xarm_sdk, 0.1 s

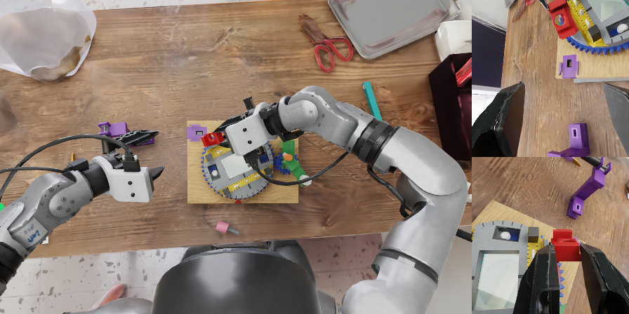R 289 25 164, -3 80 -60, 85 34 41, 19. L 262 141 181, 49 -68 -55, -76 -3 -65, 63. Camera 106 9 737, 24 -1 -97, -5 -100 0
right.set_servo_cartesian([288.7, 25.5, 164.0, 145.8, -43.2, 136.7])
right.set_gripper_position(202)
left.set_servo_cartesian([261.6, 140.7, 180.7, -130.2, -31.9, -119.9])
left.set_gripper_position(669)

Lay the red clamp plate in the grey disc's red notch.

right.set_servo_cartesian([293.4, 24.1, 168.7, 144.4, -42.6, 137.1])
right.set_gripper_position(0)
left.set_servo_cartesian([262.6, 135.7, 188.4, -126.5, -23.1, -129.6])
left.set_gripper_position(678)
